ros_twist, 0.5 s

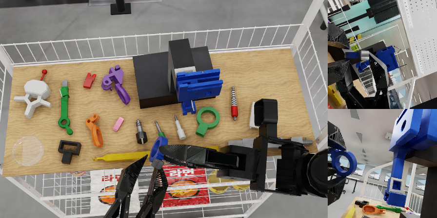R 459 27 135, 17 97 18, 25 13 -96, 50. L 443 47 119, 92 -38 9, -32 -87 -38, 20. Camera 239 38 774, 43 -3 -90, -8 -100 0

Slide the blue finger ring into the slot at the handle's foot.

right_twist: {linear: {x: 0.000, y: 0.000, z: 0.001}, angular: {x: 0.00, y: 0.00, z: 0.00}}
right_gripper: {position: 0.006}
left_twist: {linear: {x: 0.007, y: -0.002, z: 0.000}, angular: {x: 0.01, y: 0.00, z: 0.00}}
left_gripper: {position: 0.000}
